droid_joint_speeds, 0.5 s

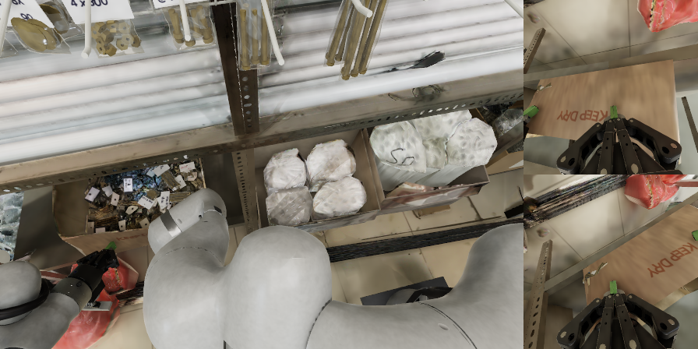R joints -96 -74 148 -86 -126 182 44, 380 176 114, 54 23 -81, 17 91 37, 0. L joints -86 -80 145 -131 -137 157 53, 382 410 116, 74 -24 -62, 19 97 -14, 0. Camera 100 -10 1002, 43 -10 -90, -22 -98 0

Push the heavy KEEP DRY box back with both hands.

[0.10, 0.01, 0.02, -0.08, 0.06, -0.02, 0.01, 1.00, 0.08, 0.00, 0.06, -0.04, 0.10, 0.02, -0.01, 1.00]
